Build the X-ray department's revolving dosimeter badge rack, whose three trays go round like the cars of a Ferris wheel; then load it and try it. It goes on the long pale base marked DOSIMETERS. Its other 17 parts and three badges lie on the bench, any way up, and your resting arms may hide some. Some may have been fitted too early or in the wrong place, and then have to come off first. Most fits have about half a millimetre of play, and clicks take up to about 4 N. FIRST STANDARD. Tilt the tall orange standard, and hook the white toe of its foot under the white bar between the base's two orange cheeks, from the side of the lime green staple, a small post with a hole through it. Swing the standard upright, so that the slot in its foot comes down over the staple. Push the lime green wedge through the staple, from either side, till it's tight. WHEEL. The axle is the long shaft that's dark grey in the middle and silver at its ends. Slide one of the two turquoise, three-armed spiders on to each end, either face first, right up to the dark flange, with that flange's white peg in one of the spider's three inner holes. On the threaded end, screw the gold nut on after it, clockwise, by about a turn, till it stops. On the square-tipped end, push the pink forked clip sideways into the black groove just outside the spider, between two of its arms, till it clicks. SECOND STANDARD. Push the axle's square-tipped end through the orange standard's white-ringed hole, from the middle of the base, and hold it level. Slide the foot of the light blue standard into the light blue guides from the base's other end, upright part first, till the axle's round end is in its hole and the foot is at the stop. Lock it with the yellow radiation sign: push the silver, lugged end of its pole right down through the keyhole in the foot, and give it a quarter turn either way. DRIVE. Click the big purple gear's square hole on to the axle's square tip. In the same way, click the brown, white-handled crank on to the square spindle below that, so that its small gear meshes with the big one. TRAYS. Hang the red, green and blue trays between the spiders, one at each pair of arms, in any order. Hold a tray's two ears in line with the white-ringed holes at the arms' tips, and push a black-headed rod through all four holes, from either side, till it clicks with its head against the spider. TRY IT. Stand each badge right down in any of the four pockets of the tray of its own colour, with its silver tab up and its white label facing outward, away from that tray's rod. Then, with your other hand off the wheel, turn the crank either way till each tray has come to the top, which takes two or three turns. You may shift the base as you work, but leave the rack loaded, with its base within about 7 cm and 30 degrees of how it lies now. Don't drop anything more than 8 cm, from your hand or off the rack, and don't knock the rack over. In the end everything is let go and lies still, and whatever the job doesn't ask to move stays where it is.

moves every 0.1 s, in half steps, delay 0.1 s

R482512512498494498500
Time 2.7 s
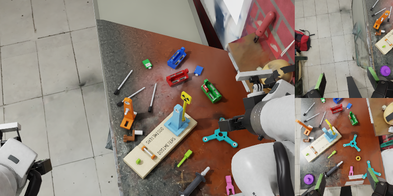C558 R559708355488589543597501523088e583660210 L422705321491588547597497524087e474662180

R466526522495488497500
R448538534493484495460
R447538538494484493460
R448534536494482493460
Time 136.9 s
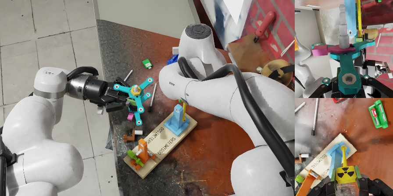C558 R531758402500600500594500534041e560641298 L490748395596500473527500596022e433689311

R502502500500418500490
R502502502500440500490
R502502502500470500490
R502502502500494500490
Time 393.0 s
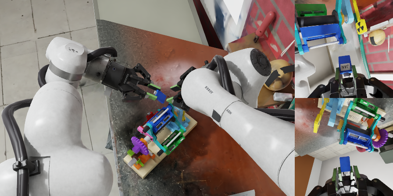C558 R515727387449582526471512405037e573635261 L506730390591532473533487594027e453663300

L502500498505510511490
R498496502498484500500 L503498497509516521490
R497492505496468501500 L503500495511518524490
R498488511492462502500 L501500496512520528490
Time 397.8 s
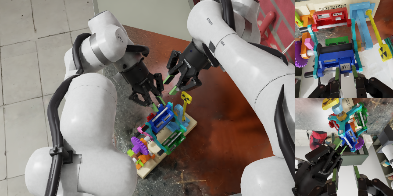C558 R513721389448581475543499410037e564639291 L508747387553570452569498573027e464671306

L502508498
L500508498
L500508498
L500508498
L500508498
L500508498
L500508498
L498506500498500498490
L497502503495502497490
L495500505493502495490
L495498507495502495490
L497496505495500497490
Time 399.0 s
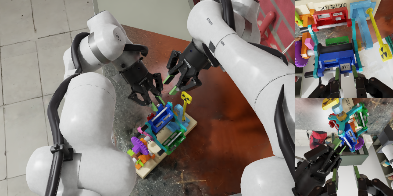C558 R513721389448581475543499410037e564639291 L507747388554566449569499572027e463674308

L498494502495500497490
L502496500
L502502500
L502504500
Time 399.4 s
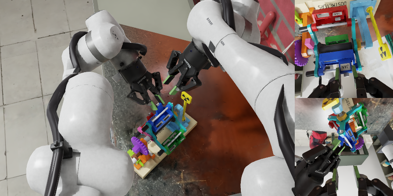C558 R513721389448581475543499410037e564639291 L507747388555565447569499572027e462677309

L502506498
L503508497
L503508497
L503506497
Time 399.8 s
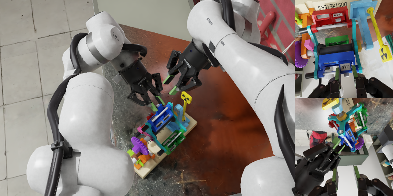C558 R513721389448581475543499410037e564639291 L508748388555564447569500572027e462677309

L502506498
L502504498
hold
hold
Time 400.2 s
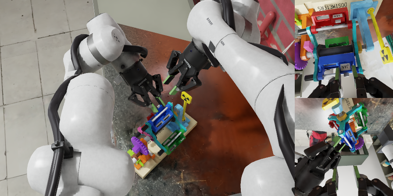C558 R513721389448581475543499410037e564639291 L508749388555564447569499572027e463677309

hold
hold
hold
hold
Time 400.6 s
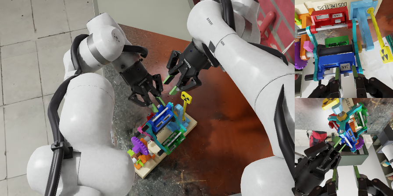C558 R513721389448581475543499410037e564639291 L508749387555565447569499572027e463677309

hold
L500500502
hold
L500500502500500500514
L500500502500500500507
L500500502500500500507
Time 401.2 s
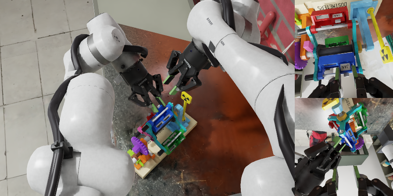C558 R513721389448581475543499410037e564639291 L508749387555565447569499572033e463677309

hold
L486484513
L473468524
L463458527505502495500
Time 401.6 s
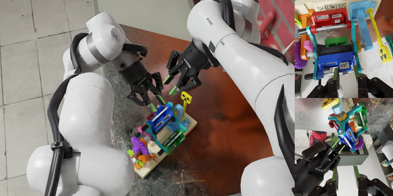C558 R513721389448581475543499410037e564639291 L505746390555565448569499572034e461678310

L467462519508504492500
L481476496519506484500
L489482478526508480500
L492490463530506477500
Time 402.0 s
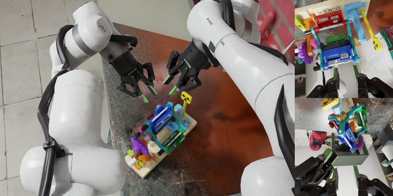C558 R513721389448581475543499410037e564639291 L500740391560565453571483568034e458675308

L492490463530508477500
L491494469530508477500
L489492470530508477500
L491488467532506479500
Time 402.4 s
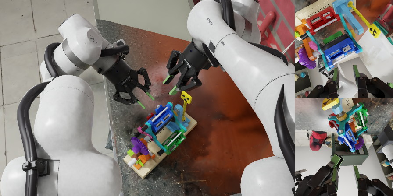C558 R513721389448581475543499410037e564639291 L498738385568564463571458557034e457659296

L488488466535506482500
L490496463536506486500
L490500463536506486500
L490508463536506488500
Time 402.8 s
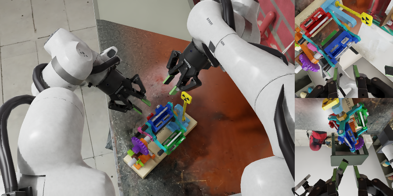C558 R513721389448581475543499410037e564639291 L496736379573564476568437539034e455649284

L486512464537506492500
L488516464538506494500
L490514463538506494500
L488516464540506493500
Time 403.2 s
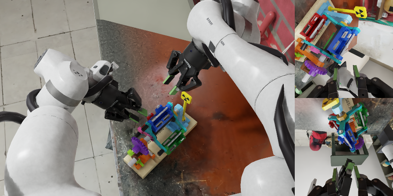C558 R513721389448581475543499410037e564639291 L493738372575565489566426517034e455642272

L486516464540504493500
L486516462538504496500
L486518462539506500500
L488516462538508504500
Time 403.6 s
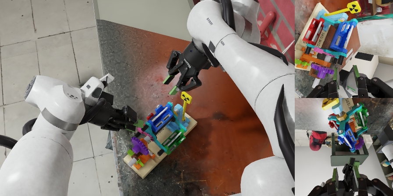C558 R513721389448581475543499410037e564639291 L491741367577564502564423495034e455639262

L488516462537506508500
L488522466536506513500
L491526467536508515500
L491530469532508518500
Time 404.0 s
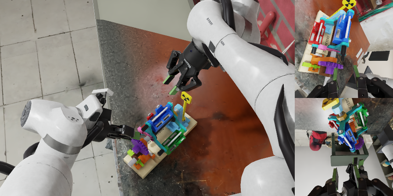C558 R513721389448581475543499410037e564639291 L488745359572568516569435468034e455636249

L490532472530508518500
L490532473531510520500
L490534473531510520500
L490532473529510522500
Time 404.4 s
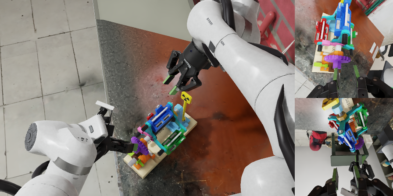C558 R513721389448581475543499410037e564639291 L485752354563573526574454450034e456635242

L490530472528510525500
L490530473524510527500
L493528475520510524500
L496518482512508518500
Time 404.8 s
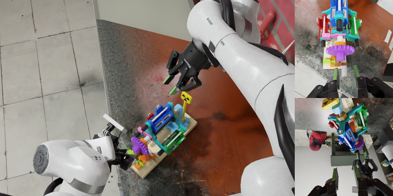C558 R513721389448581475543499410037e564639291 L484758349551579535575478438034e457635237

L493514487509506512500
L494512489509506512500
L495514485509504512500
L497512486509504512500
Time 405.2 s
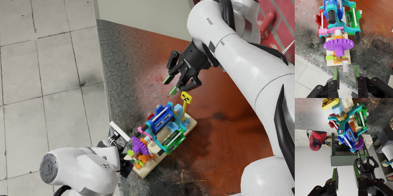C558 R513721389448581475543499410037e564639291 L483761348545581537574489433034e457635236

L496508491506502509500
L496510491506502509500
L496510491506504511500
L497510488504504507500
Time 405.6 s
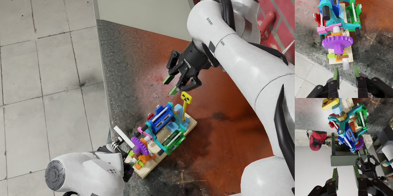C558 R513721389448581475543499410037e564639291 L482762346540582540572498431034e458635235

L499504494
L498500498
hold
L497500497
L497502497
L497502497
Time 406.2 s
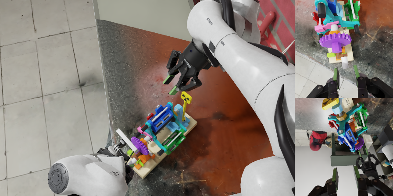C558 R513721389448581475543499410037e564639291 L482763346540583540572499431034e458635235

hold
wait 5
L506514507
L511524512502498500500
L509524514
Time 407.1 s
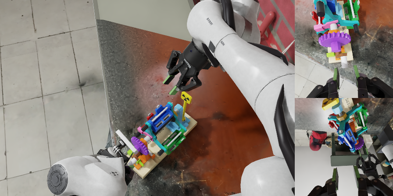C558 R513721389448581475543499410037e564639291 L483765346540582540572499431034e458635237

L507518513
L506514511
L508518508
L506518511
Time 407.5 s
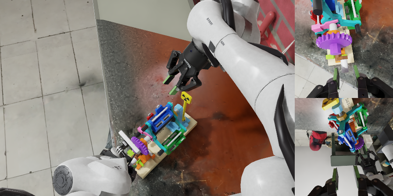C558 R513721389448581475543499410037e564639291 L484768348540582541572499431034e459635243

L504510507
L503510505
L506512507
L506514509
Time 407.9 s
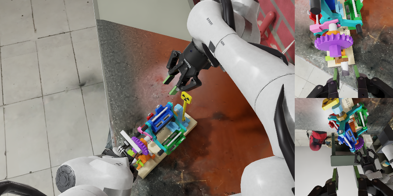C558 R513721389448581475543499410037e564639291 L485770348540582541572499431034e460635246

L504510509
L501504504
hold
L500502500500500502466
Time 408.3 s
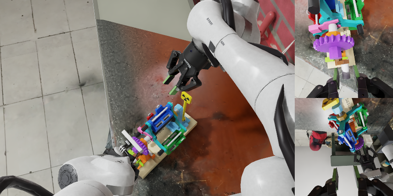C558 R513721389448581475543499410037e564639291 L485771349540582541572499431034e460636249

L500502500500500502466
L500502500500500500468
L500502502500500500478
L500502502500500500485
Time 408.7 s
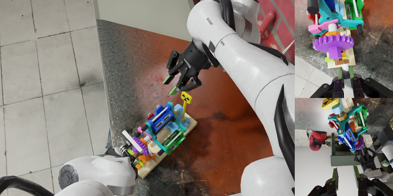C558 R513721389448581475543499410037e564639291 L486771349540582541572500431015e460636249

L500502502500500500485
L500502502500500500485
hold
L503506497
L509512494
L514524489
L514532489
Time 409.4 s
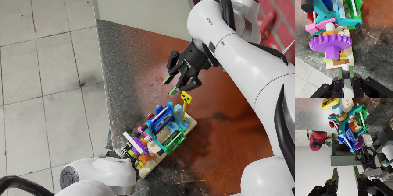C558 R513721389448581475543499410037e564639291 L487774348540582541572500431015e461636251

L505538495
L500540500
L490538510
L483534516
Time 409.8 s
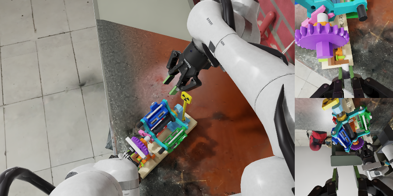C558 R513721389448581475543499410037e564639291 L487781348539582542573500431015e462638258

L478524521
L475516524
L475502524
L473494524
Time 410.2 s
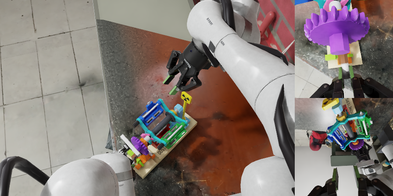C558 R513721389448581475543499410037e564639291 L482784353539582542572501431015e462639263

L476480520
L478470519
L484460512
L495456503
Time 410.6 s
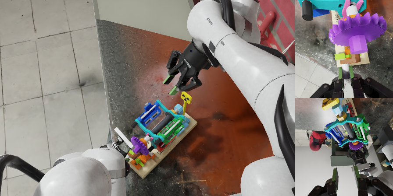C558 R513721389448581475543499410037e564639291 L478779357539582541572500431015e460638261

L505458493
L514460487
L522470479
L529478473
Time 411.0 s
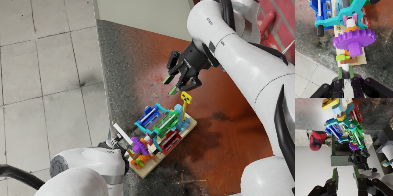C558 R513721389448581475543499410037e564639291 L480772355539582542573500431015e460636253

L532492468
L534502468
L531518471
L525528476
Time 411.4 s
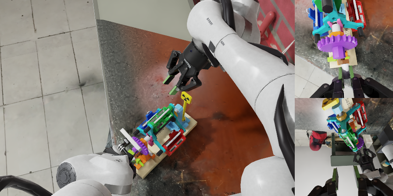C558 R513721389448581475543499410037e564639291 L486772349540582541572500431015e461636250

L515534486
L510538492
L500540502
L493540508
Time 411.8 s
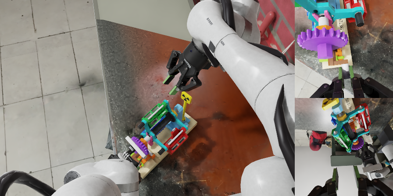C558 R513721389448581475543499410037e564639291 L488779348539582542573500431015e462637256

L485534516
L480528519
L476514524
L473506524
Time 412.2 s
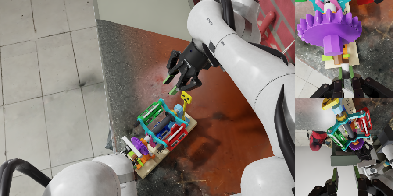C558 R513721389448581475543499410037e564639291 L483784352539582542573501431015e462639263

L475494524
L475484524
L480472519
L483462516
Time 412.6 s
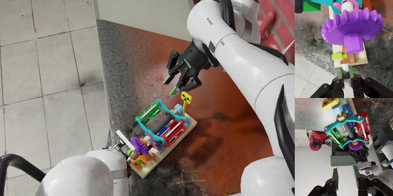C558 R513721389448581475543499410037e564639291 L479781356540582541572500431015e461639262

L493456506
L501456496
L514460487
L520466479
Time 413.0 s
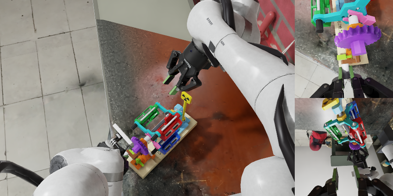C558 R513721389448581475543499410037e564639291 L479773356540582542572500431015e460637256

L527478474
L532486470
L534502468
L534514470
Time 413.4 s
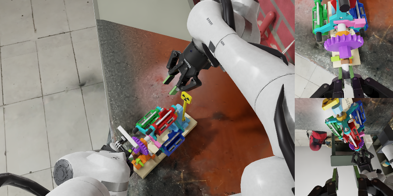C558 R513721389448581475543499410037e564639291 L484770351539582542573500431015e460636250

L525526476
L517532484
L508538492
L503542497
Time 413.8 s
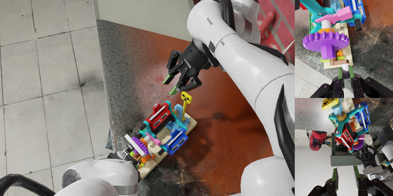C558 R513721389448581475543499410037e564639291 L488776347540582542572500431015e462637253

L493540508
L488536513
L480526519
L476520522
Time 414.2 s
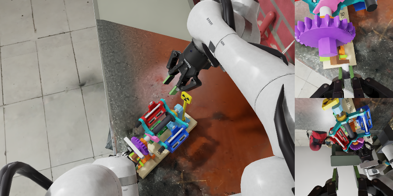C558 R513721389448581475543499410037e564639291 L485783350539582542573500431015e462638261

L475506524
L473498524
L474486522
L476476522
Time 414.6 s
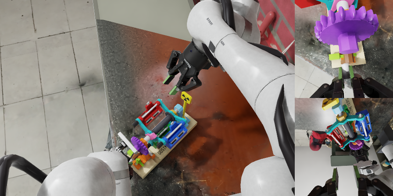C558 R513721389448581475543499410037e564639291 L480783355540582541572500431015e461639263

L483464514
L490458508
L502456498
L510458490
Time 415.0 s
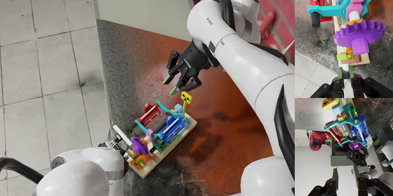C558 R513721389448581475543499410037e564639291 L478776357539582541572500431015e460638258

L520466479
L527472474
L531486471
L534498468
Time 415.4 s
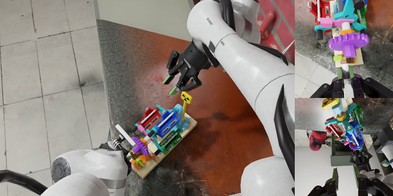C558 R513721389448581475543499410037e564639291 L482770353539582542572500431015e460636251

L531514471
L529524473
L519532484
L512532491
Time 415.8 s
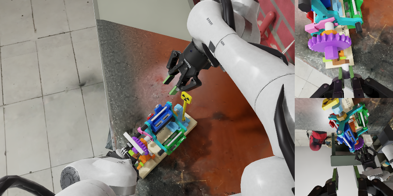C558 R513721389448581475543499410037e564639291 L487774348540582541573500431015e461636251

L507524494
L502518500
L500516502
L498520502
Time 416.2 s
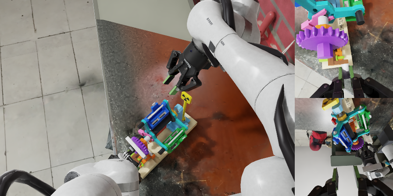C558 R513721389448581475543499410037e564639291 L488778347539582542573500431015e462637255

L498520502
L500512500
L498510502
L497510503
